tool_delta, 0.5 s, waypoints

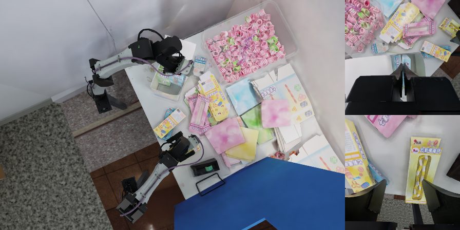R 38 1210 -89, 37 89 26, 55 2 -83, 86. L 34 965 256, 67 69 -29, -40 1 -91, 2. Camera 1284, 0 100 7, 100 0 0

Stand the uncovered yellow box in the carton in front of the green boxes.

R521437482501505499501 L502499502500500500498
